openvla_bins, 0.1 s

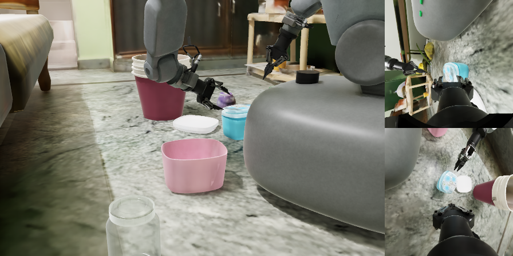R 272 -191 1338, -40 82 41, -78 -54 31, 0. L 118 -94 1245, 72 31 62, -40 92 1, 55. Camera 448, 0 -95 -32

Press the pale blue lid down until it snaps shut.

128 128 128 128 128 128 0 125 115 121 128 128 128 149
